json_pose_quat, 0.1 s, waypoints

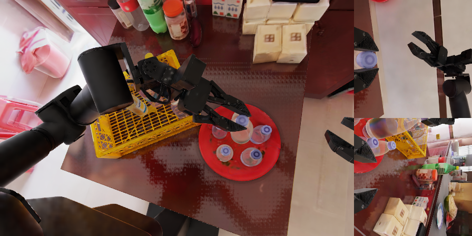R 349 -442 244, 59 71 -39, 77 -64 0, 46. L 309 -217 297, -13 -87 -48, -99 16 -1, 29. Camera 195 -181 731, 19 27 -94, 25 -94 -22
{"right": {"position": [0.349, -0.442, 0.244], "rotation": [0.234, -0.756, -0.355, -0.498], "gripper": 0.046}, "left": {"position": [0.309, -0.217, 0.297], "rotation": [0.383, 0.557, -0.656, 0.335], "gripper": 0.029}}

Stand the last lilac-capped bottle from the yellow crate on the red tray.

{"right": {"rotation": [0.233, -0.753, -0.355, -0.503]}, "left": {"position": [0.304, -0.232, 0.242], "rotation": [0.358, 0.578, -0.663, 0.313], "gripper": 0.001}}
